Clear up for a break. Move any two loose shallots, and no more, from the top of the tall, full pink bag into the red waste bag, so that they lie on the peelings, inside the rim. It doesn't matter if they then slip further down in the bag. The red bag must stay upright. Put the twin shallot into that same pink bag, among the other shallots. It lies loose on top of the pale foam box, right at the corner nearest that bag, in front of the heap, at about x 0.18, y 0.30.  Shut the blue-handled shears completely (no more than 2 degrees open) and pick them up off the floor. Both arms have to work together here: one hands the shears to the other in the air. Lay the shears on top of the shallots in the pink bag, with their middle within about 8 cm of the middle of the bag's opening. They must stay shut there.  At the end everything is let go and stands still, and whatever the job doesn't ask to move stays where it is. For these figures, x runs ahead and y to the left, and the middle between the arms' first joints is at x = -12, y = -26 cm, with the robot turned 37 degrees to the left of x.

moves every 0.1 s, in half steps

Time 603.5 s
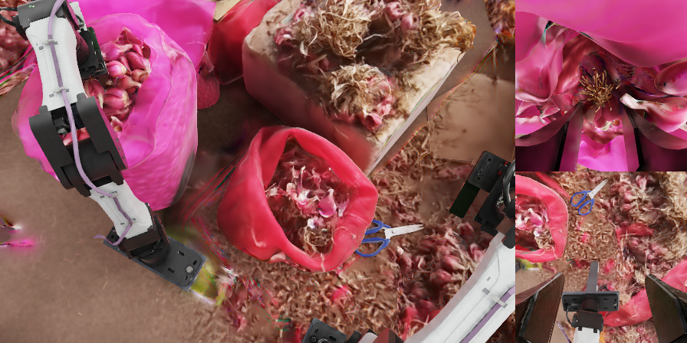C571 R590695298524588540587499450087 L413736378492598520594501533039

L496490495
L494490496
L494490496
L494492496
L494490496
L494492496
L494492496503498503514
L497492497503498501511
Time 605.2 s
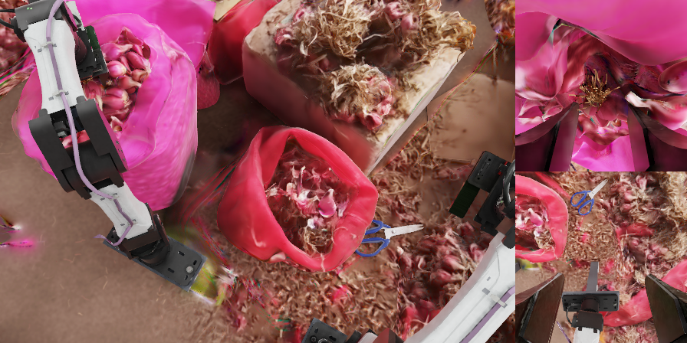C571 R590695298524588540587499450087 L412735378491597522594501534049

hold
hold
hold
hold
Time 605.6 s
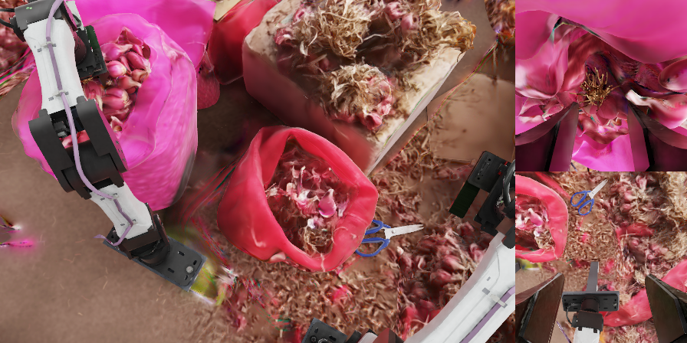C571 R590695298524588540587499450087 L412735378491597522594501534049

hold
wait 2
R503530508499506504500 L503486497
R505558515498512507500 L504470492
R507582521497516510500 L505456490
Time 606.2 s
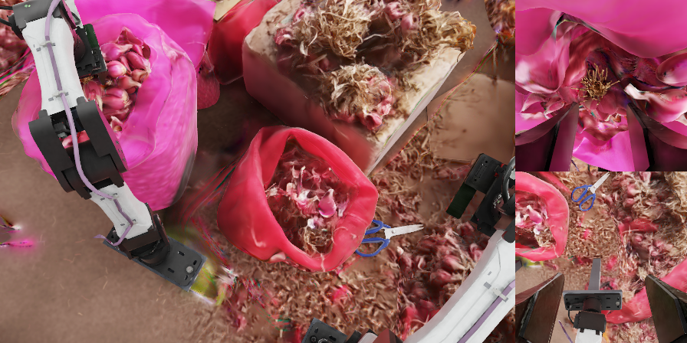C571 R589702298520591536585502448087 L412732378491597522594501534049

R508558523502514506500 L504464488
R512550528506516500500 L509464484500502500500
R515554531506518500500 L511466482
R513572532503522501500 L513460481498506501500
